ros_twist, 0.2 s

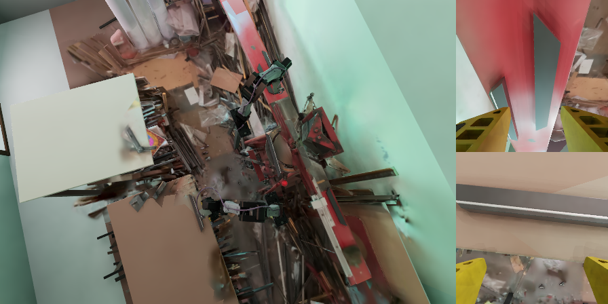R -424 -165 -50, -58 -6 -81, -13 99 1, 94. L 286 480 78, 9 24 -97, -100 -2 -9, 48. Camera -248 -97 1397, 7 17 -98, 93 -36 0

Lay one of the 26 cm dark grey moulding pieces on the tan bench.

right_twist: {linear: {x: -0.022, y: 0.007, z: -0.052}, angular: {x: -0.07, y: 0.10, z: -0.17}}
right_gripper: {position: 0.094}
left_twist: {linear: {x: -0.001, y: 0.000, z: -0.002}, angular: {x: 0.00, y: 0.00, z: 0.00}}
left_gripper: {position: 0.047}
